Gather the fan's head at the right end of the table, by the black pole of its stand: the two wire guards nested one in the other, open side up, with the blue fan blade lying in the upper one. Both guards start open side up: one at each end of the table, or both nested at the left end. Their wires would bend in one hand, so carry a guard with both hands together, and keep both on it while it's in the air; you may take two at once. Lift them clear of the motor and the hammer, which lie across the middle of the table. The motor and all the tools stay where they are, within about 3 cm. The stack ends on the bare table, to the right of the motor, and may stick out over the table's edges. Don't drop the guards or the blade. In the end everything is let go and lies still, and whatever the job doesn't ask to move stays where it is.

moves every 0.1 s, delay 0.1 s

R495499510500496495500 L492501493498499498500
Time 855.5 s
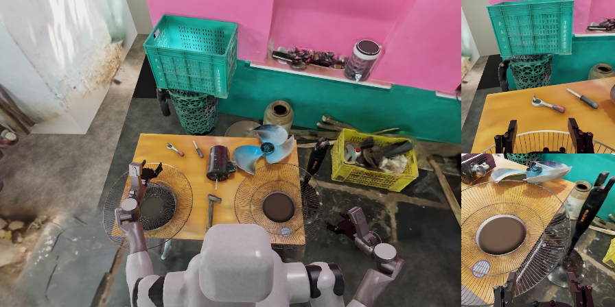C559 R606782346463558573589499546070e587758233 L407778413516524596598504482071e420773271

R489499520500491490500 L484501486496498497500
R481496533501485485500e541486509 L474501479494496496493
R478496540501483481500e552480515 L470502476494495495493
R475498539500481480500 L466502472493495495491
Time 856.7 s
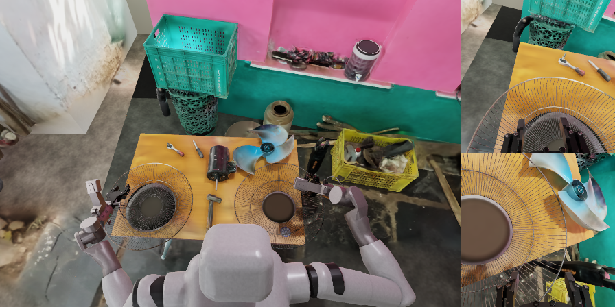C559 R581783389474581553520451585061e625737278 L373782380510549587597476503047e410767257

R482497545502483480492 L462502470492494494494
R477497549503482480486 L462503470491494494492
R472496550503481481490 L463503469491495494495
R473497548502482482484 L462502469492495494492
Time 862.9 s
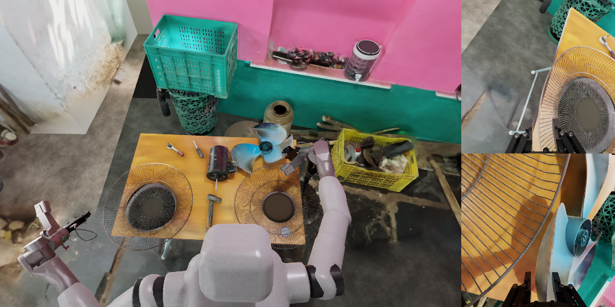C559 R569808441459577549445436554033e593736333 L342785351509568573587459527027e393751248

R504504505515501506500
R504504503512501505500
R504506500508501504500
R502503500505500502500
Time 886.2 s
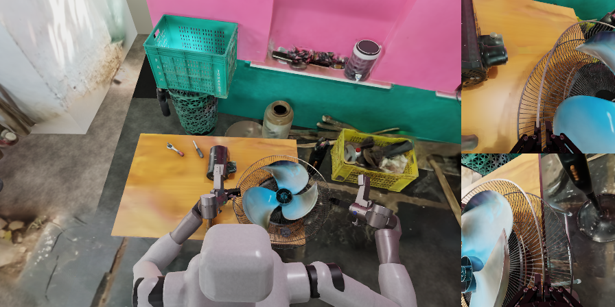C559 R607791369459572556583555490003e624734253 L508795383547569555588459476005e422768293

L500497502
L500496502
L500496502
L500496502
L500496502
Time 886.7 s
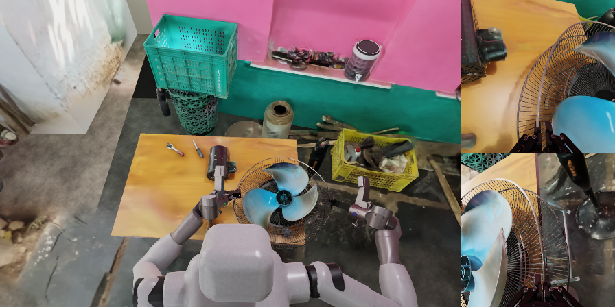C559 R607791369459572556583555490003e624734253 L508795383547569555588459475005e422769293

L500496502
L500496502
R502509500501501502498 L501503502502500500495
R503518500502501502498 L502509502504500500495
R502525498502501502498 L502515500504500501495
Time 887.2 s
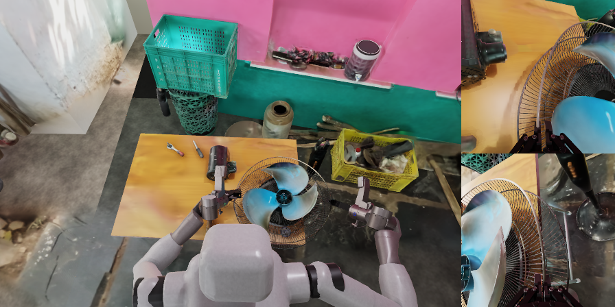C559 R607794369458571557582556491003e624734253 L509797384547567557588460474005e422769292

R502525499503501502498 L501516500503500501495
R502524498503501503498e500500501 L501515500503500501495
R502523499503501503498e500501502 L502514500503500501495
R502514498 L501508499
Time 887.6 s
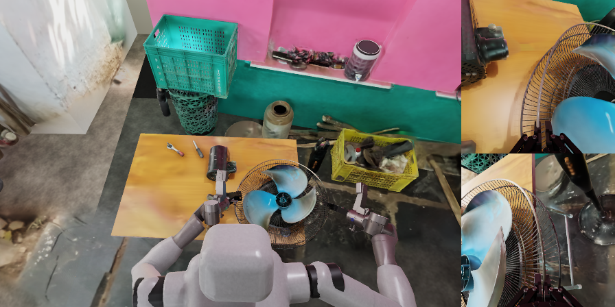C559 R608804369457567560581558494002e624734254 L509803384546565561589463473005e421769291

R501505499 L500502500
L500497501
L500497501
L500497501
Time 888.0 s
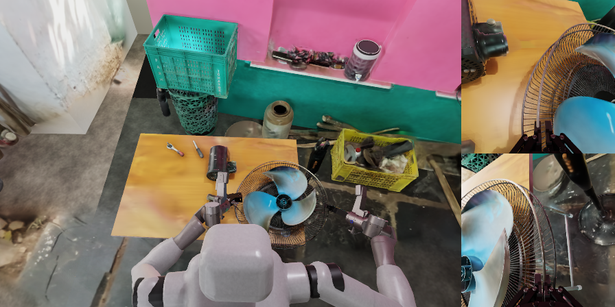C559 R608805369457567560581558494002e624734254 L509805384545565560589463473005e421769290

L500497501
L500498501
L500498501
L500498501
R501503500 L500502501
R501507500 L500505501
R500506500 L500505500
R500503499 L499503500
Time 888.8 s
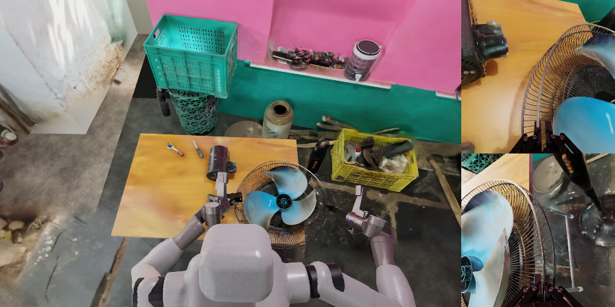C559 R608806370456566561580559494002e624735254 L509805384546564561589463473005e421769290

R500503498 L499503499
R500503497 L500503499
R500503497 L500503498
R500503498 L499503498
R500503498 L499503499
R500503498 L500502499
R500503498499500500519 L500502499499500500519
R500502498499500500519 L500503499499500500519
R500502498499500500515 L500502499499500500515
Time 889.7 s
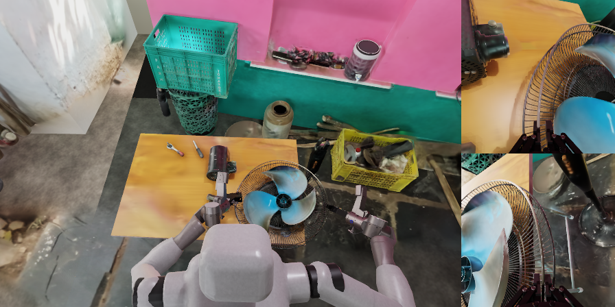C559 R609806369457567561581559493018e624735254 L508806384545565561589464473020e421769290

R497500499 L503498499
R498500499 L503497499
R498500499 L503497499
L502498500
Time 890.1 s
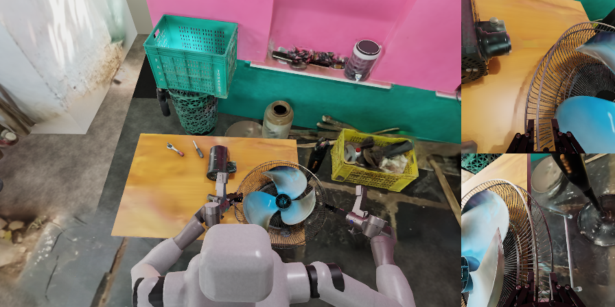C559 R609806369457567561581559493020e624734254 L509806384545565561589463473023e420769290

R506491499 L497488502
R514481498 L492477503
R522471500 L488466507
R524468499 L486463507
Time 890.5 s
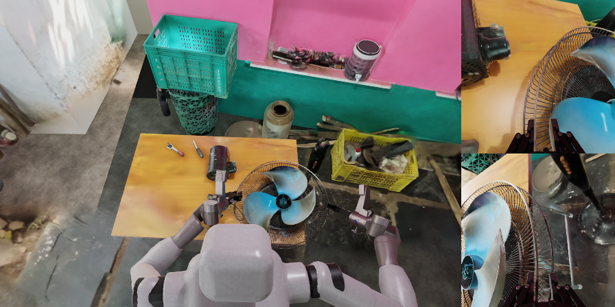C559 R612800368456567560580559493021e625733254 L507799384546566560589463473023e420768291

R522472500 L487466507
R518477500 L489472507
R510487500 L493485504
R504494501 L497494503
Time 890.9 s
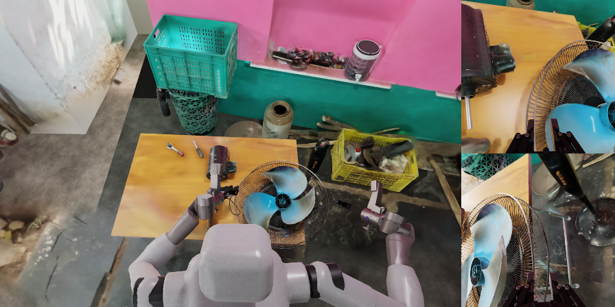C559 R619792368457567561581559493021e625730253 L503788386546565561589463473023e418767293

hold
R500498501
hold
hold
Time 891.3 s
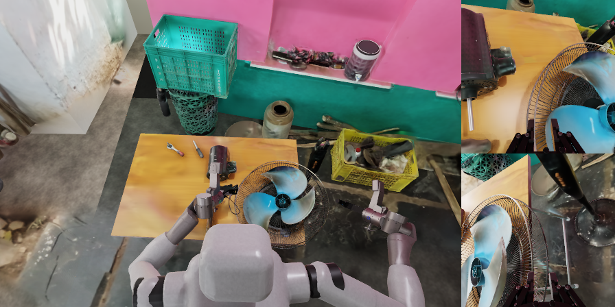C559 R619792368457567560581559493021e626730253 L503788386546565561589463473023e418767293

hold
hold
hold
hold
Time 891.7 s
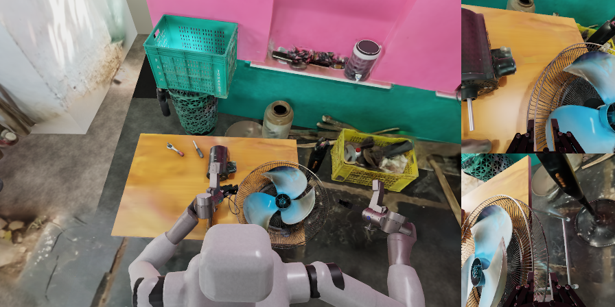C559 R619791368457567561581559493021e626730253 L503788386546565561589463473023e418767293

hold
hold
hold
hold
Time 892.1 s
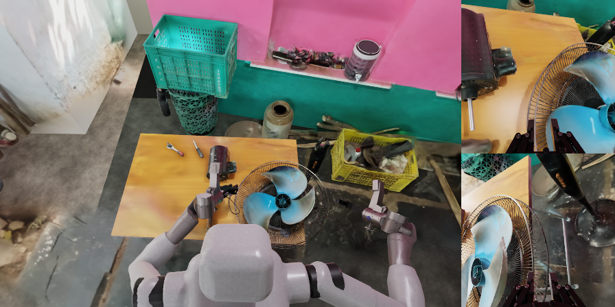C559 R619791368457567561581559493021e626730253 L503788386546565561589463473023e418767293

done
